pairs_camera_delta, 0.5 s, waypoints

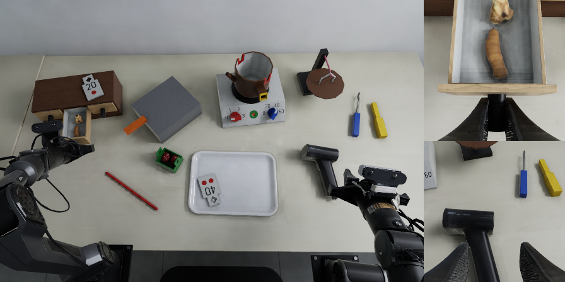R 354 85 695, 13 -46 88, 99 12 -8, 45. L -419 20 871, -6 -16 98, 99 -14 4, 15. Camera 855, -3 -41 -91

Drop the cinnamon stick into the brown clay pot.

R: position x=+0 y=+0 z=+0 rotation rx=+0.0 ry=-0.1 rz=+0.1 grip=+1 | L: position x=+2 y=-6 z=-26 rotation rx=-0.3 ry=+0.6 rz=-0.4 grip=+21
